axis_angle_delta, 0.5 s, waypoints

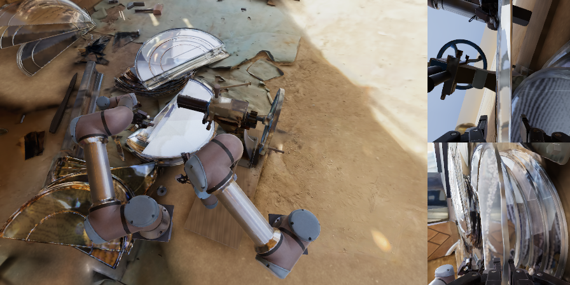R 372 227 222, 77 47 -43, -45 -8 -89, 11. L 614 468 174, -8 -99 -9, -25 11 -96, 44. Camera -185 34 1357, 50 2 -87, 8 -100 2

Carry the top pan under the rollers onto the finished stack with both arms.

right position: 0.0 0.0 0.0; rotation: 0.32 -0.76 -0.57 0.1; gripper: 0.0
left position: 0.2 -5.2 -2.0; gripper: 4.4
